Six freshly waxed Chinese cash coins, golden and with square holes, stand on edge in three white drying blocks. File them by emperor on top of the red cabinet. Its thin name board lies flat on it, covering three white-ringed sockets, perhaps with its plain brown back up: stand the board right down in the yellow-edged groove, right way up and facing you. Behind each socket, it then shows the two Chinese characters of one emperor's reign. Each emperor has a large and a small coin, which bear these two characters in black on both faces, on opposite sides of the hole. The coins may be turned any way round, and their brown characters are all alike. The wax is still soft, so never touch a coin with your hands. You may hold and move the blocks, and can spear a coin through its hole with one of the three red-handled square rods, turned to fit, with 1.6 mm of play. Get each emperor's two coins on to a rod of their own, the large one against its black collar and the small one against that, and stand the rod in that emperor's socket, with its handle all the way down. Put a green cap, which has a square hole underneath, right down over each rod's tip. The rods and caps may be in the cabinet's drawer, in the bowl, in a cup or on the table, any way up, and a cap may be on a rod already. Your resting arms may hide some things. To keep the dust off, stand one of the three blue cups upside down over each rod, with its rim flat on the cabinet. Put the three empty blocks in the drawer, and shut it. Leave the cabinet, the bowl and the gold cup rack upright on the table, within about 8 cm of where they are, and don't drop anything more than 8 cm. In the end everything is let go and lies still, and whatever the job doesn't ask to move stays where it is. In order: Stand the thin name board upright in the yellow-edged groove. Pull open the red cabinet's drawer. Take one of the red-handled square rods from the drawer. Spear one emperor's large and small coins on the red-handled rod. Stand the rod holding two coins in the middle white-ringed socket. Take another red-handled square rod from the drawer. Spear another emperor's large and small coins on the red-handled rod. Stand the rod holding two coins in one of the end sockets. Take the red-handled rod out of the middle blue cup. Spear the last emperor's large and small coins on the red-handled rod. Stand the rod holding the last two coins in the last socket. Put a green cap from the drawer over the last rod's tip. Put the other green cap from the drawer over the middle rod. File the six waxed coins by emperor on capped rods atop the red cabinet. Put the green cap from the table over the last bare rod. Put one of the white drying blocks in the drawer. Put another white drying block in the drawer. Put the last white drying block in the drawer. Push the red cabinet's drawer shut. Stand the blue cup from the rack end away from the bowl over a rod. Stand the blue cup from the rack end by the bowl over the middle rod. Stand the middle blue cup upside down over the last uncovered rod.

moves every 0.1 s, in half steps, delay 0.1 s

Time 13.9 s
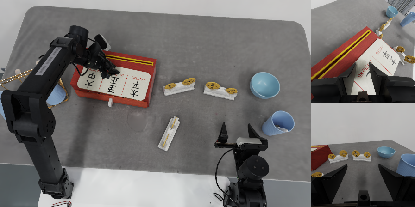C567 R576691312502523597600508496091 L466693366563576516551475418035

L494518474492498506500
L493518480492498506500
L493518486492498506500
L493518488492498506500
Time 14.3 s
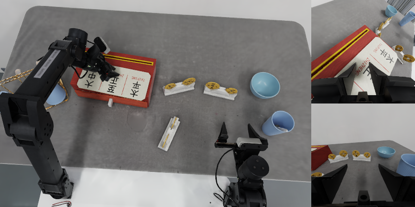C567 R576691312502523597600508496091 L465693364563576516551475418035

L493518488492498506500
L493518488492498506500
L495518488492498504500
L495516490492498504500
L495516490492498504500
L495516490492498504500
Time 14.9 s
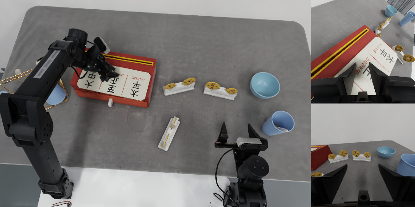C567 R576691312502523597600508496091 L465693363563576515551474418035

L497514490494500504500
L496498492494500504500
L496482496494498504500
L501484516
L510486541
L515490553
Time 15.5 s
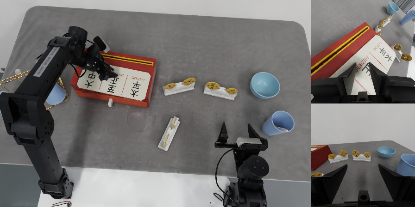C567 R576691312502523597600508496091 L465692366560579512553472420035

L517492553
L514498537
L509504523
L507506514504502496500
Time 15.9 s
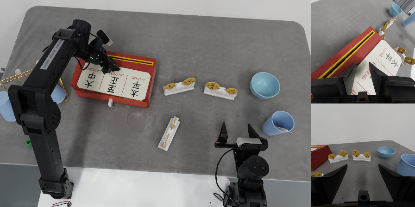C567 R576691312502523597600508496091 L466694370560579511553471420035

L507508514506502496500
L505510510506500496500
L504512506506500496500
L502514498
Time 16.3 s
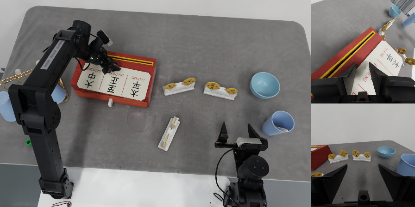C567 R576691312502523597600508496091 L466694371562577514552472419035

L501514490
L499512484
L497512478
L498514474494500502500
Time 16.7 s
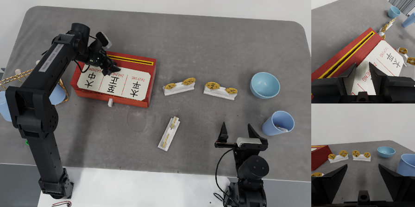C567 R576691312502523597600508496091 L466694369563576516551475418035

L498514474494500504500
L496514474494500504500
L496514474492500502500
L497514478494500502500
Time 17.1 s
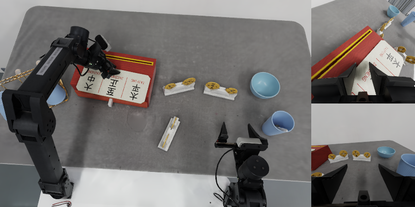C567 R576691312502523597600508496091 L466694366563576516551475418035

L497514478494500502500
L495514476492500504500
L495514478492500504500
L497514482492500504500
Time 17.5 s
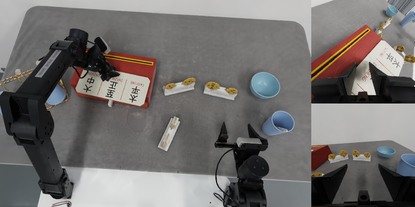C567 R576691312502523597600508496091 L465694364563576516551475418035

L497514486492500504500
L497514488492498502500
L497514488492498504500
L499514488492500504500
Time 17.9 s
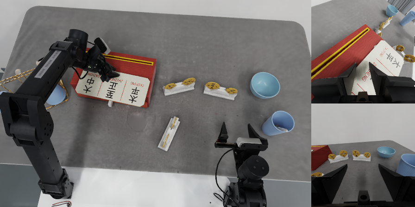C567 R576691312502523597600508496091 L465694364563576516551475418035

L497514488492500504500
L497514488494500504500
L499512490494500502500
L499512490494498502500
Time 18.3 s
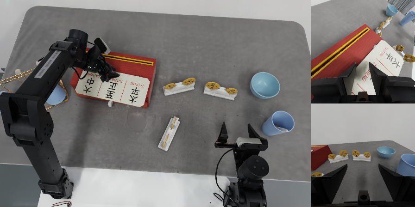C567 R576691312502523597600508496091 L465694364563576516551475418035

L497486488492498502500
L497458488492498502500
L495446484491492491495
L497438488495486480495
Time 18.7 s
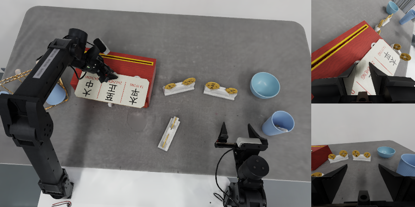C567 R576691312502523597600508496091 L464691359561579510553469421033

L497436486496480470500
L497440484494476466500
L499444486494474464500
L497444488496474464500
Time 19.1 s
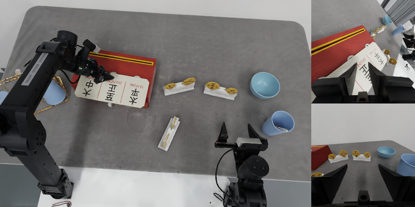C567 R576691312502523597600508496091 L462684354570570514559453435030

L497448488496476464500
L495452486496476464500
L495460486496476464500
L493462488498476464500
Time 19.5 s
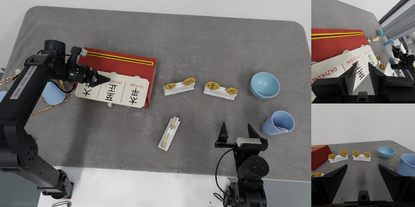C567 R576691312502523597600508496091 L459680347580556522559434454030

L493468488498476464500
L493472488498476466500
L493474488498476466500
L491474487498476466500
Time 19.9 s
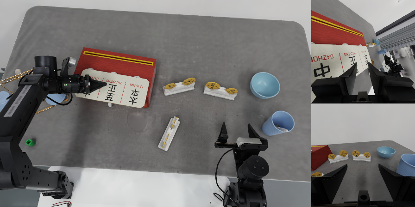C567 R576691312502523597600508496091 L457681342584543533552420472030

L489478485500476466500
L489482485500476468500
L489486485500478468500
L487490485500478468500
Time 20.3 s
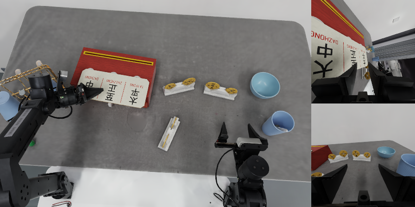C567 R576691312502523597600508496091 L455684337584532544542410487030

L487498483500476468500
L487500483502476470500
L485506483502476470500
L483508485502476472500
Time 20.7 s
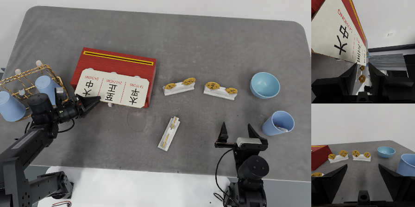C567 R576691312502523597600508496091 L452691332580521556524403503030

L488494495507486482500
L492488498511488487500
L492496494509488487500
L493500492507486486500
